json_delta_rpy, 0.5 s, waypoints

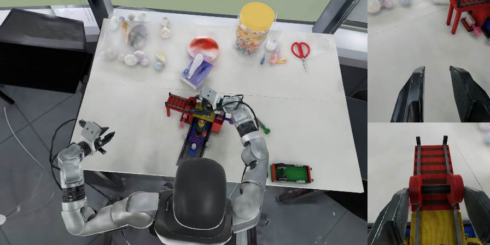R 403 23 131, 20 84 -50, 97 -24 -1, 53. L 244 311 174, 75 -42 -51, -49 -87 -1, 25. Camera -41 37 993, 39 2 -92, 9 -100 2

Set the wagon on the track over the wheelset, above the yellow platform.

{"right": {"position": {"x": -7.7, "y": -28.9, "z": 15.0}, "rotation": {"roll": -0.2, "pitch": 0.2, "yaw": -0.3}, "grip": 0.76}, "left": {"position": {"x": 0.0, "y": -0.1, "z": 0.0}, "rotation": {"roll": 0.0, "pitch": 0.0, "yaw": -0.1}}}
